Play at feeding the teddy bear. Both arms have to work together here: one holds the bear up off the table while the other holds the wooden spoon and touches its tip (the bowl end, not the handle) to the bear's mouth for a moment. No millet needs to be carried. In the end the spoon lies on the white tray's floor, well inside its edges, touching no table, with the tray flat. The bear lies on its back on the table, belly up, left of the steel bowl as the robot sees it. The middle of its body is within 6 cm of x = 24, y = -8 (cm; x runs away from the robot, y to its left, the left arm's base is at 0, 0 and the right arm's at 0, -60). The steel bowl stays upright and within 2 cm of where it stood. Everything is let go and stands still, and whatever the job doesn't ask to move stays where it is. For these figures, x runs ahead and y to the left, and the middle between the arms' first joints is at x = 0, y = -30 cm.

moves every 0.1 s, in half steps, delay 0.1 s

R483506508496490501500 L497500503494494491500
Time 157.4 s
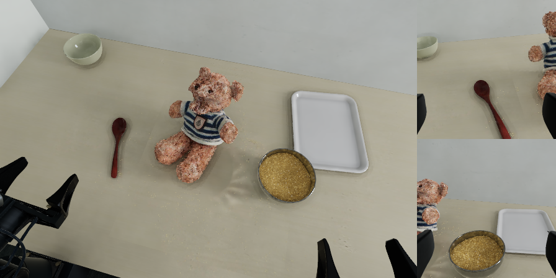C562 R556600260499512599600506500099 L425611293526530592595508471100

R466510514490482500500 L495498503489490482500
R447514525486472501494 L491496506485484471500
R433514531484466502494 L489492507485480463500
R424510535488466503491 L489492507488480460493
R421506538493468504494 L492492508490480461493
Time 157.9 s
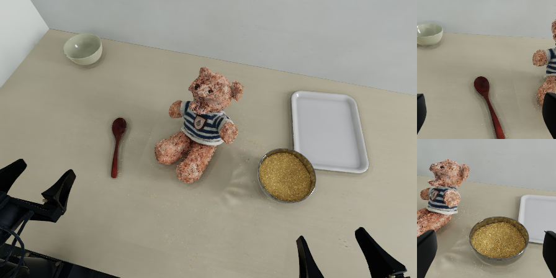C562 R545606264480526595598508518091 L423611294521533592598490481097

R432498535497474503500 L494492508494484467500
R432498535497476505494 L494490508496484468500
R429500536493476506494 L494486508498484466500
R429500536493476506500 L494486508498486467500
R423500538491478504495 L494486510498486466495
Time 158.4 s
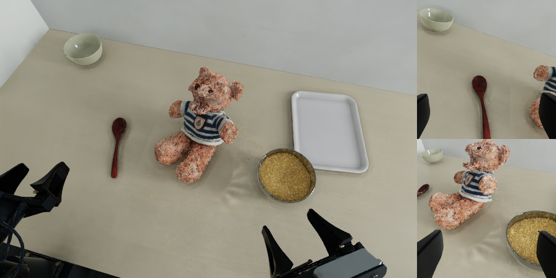C562 R531610270463534587593513535083 L421611295517534593595469494094

R419504538486476501495 L492486510498484466495
R425504537484480502500 L492486510499486469500
R425506537480484501494 L492484510501486471500
R420510536477484499494 L490484511501484469500
R424514533478486495500 L490484511501486471500
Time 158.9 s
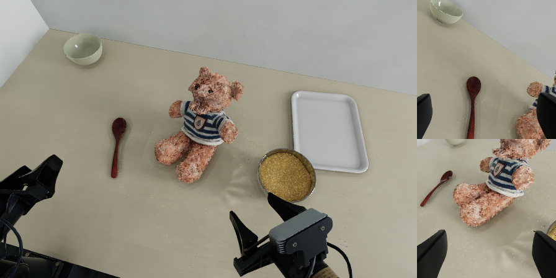C562 R516613278452546575588518544073 L420611296514533593586449505089

R426522533474490494494 L492486510501486469494
R424520533473492490495 L492486510501486469494
R430520532473494490500 L492486508501486471500
R430522532472498488494 L490486509501486471500
R428524532474502486494 L492486510501486469500
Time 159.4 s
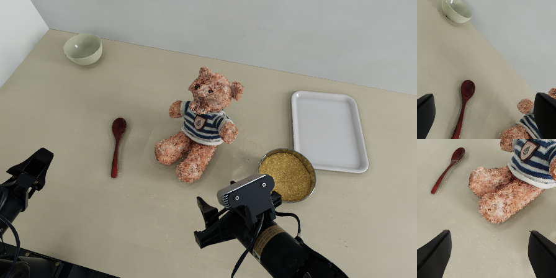C562 R501618284452562562587523545065 L418610297510532594572433515084

R428524532475502483500 L492486510501486469500
R428524532479506482494 L492486510503486468495
R428526532481508482494 L492484510503486468495
R428524534485510481500 L492484510503486468500
R427524537489510480494 L492486510502486467500
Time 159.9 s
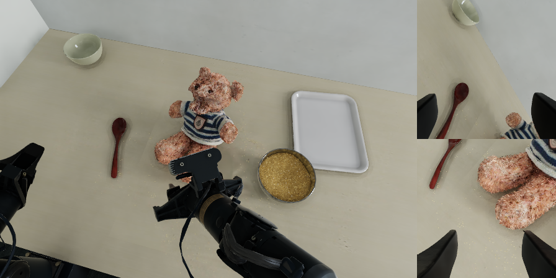C562 R485624291462576552591519538057 L416610298507532595556420523080

R427524537491510482494 L492486510502486467500
R429524536496510483500 L492486510502486467500
R429522536500510484494 L492486510503486468494
R427522537503508487494 L492484510505486468494
R427520537505508486500 L492484510505486468500
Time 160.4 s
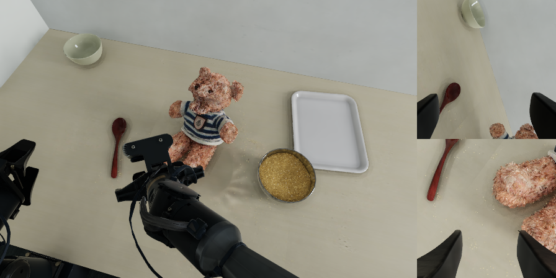C562 R469630299474582551594510532046 L414609299504532595535411529075

R427520537508506490494 L490484511505486468500
R429520536510506491494 L490486511505486468500
R429520538512506491500 L490486511505486468500
R433518537513504493494 L492486510505488472495
R442514531513502495494 L494486508504490476495
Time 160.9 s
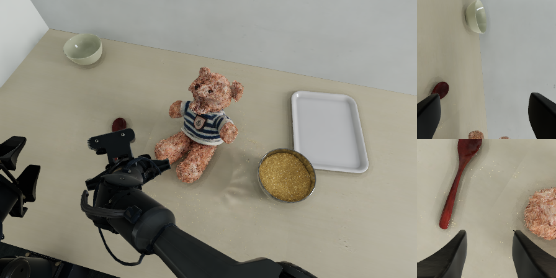C562 R453636306481580557596502529037 L413609301501530595513405530073

R453510526512500497500 L494488508503492481500
R463506524512500497500 L495490505502494485500
R468502520510502498500 L495488505503494489500
R481498513506502499500 L497488505504496493500
R484498510506500499500 L497488505503498495500
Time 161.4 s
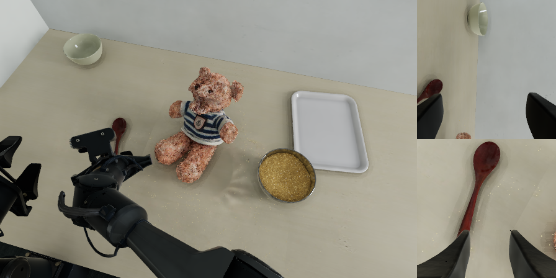C562 R445639310482577561596500529034 L412608301500530595503405530071

R486498510506500501500 L497488505
R484498512506500501500 L497488505
R484498510506500501500 L499490504
R484496510506500499500 L499494502
R484496510506500499500
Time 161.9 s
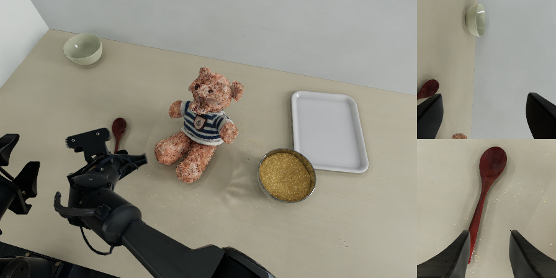C562 R442640312481576563596500529034 L412607301499529596502404529071

R488496509506500499500
R493494506
R499494504
R499492504
R499492504
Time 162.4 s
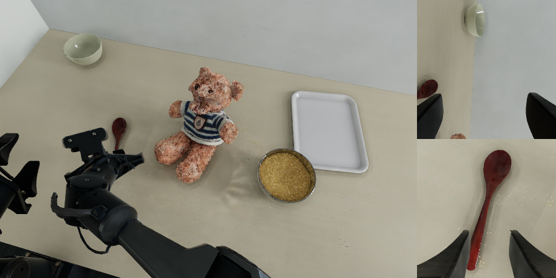C562 R440640312481575564596499529034 L412607302499529596501404529071

R499492502
R500494502
hold
hold
hold
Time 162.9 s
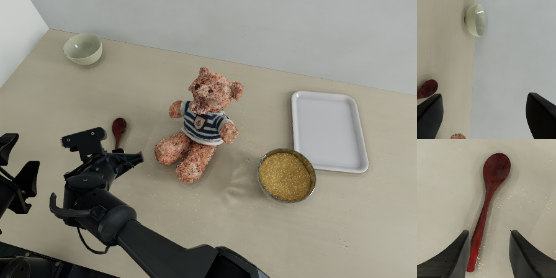C562 R440640313482574565596498529034 L412607302499529596501404529071

R494512508
R485528514
R481546521
R482554521500502500500
R486550520
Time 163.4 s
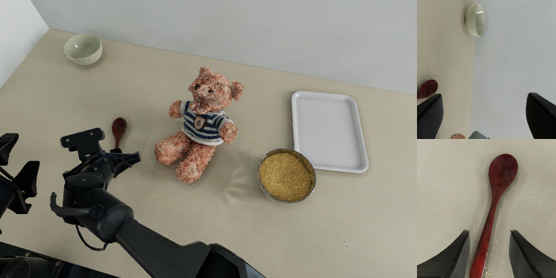C562 R436645315481573565596499529034 L412607302499529596501404529071

R492534516
R498526515
R501524512
R501524512
R500522510
